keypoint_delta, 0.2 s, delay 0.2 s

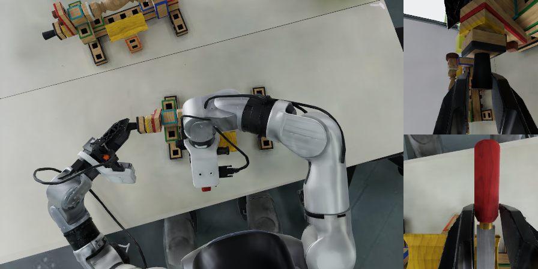R 4 722 59, 3 92 -40, -99 -2 -11, 20. L -155 692 135, 57 26 78, 4 94 -34, 18. Camera 834, 0 99 17, 100 0 0

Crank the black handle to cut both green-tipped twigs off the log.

R500500500480499498520500502 L499500498498483507499516494
